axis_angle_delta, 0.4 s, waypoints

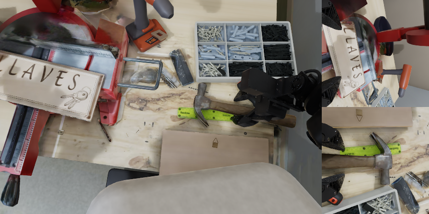R 375 -157 23, 5 39 -92, 100 -10 1, 50. L 266 444 262, 75 -32 -59, -38 -92 2, 92. Camera 154 32 776, 26 3 -97, 12 -99 0

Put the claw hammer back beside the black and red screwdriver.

right position: -0.3 -0.3 0.4; rotation: -0.36 0.86 -0.36 0.7; gripper: 5.0
